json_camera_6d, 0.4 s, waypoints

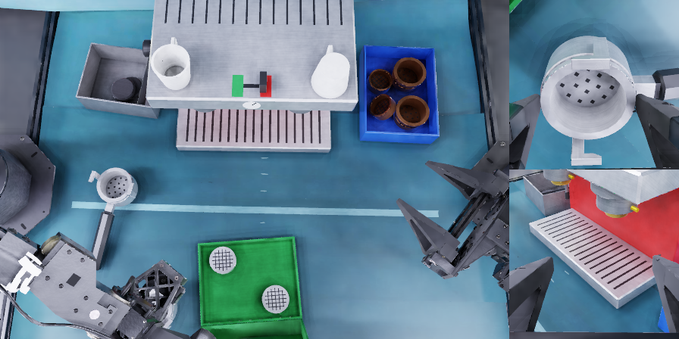R 223 22 613, -75 -61 26, 65 -73 18, 63. L -158 219 710, 3 28 96, -62 76 -21, 60. Camera 801, -1 -27 -96
{"right": {"position": [0.223, 0.022, 0.613], "rotation": [-0.079, -0.306, -0.949, 0.655, -0.734, 0.182], "gripper": 0.063}, "left": {"position": [-0.158, 0.219, 0.710], "rotation": [0.783, 0.591, -0.195, -0.621, 0.756, -0.206], "gripper": 0.060}}

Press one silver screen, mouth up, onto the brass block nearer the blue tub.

{"right": {"position": [0.223, 0.022, 0.613], "rotation": [-0.079, -0.306, -0.949, 0.655, -0.734, 0.182], "gripper": 0.062}, "left": {"position": [-0.159, 0.218, 0.710], "rotation": [0.786, 0.591, -0.179, -0.618, 0.759, -0.207], "gripper": 0.067}}
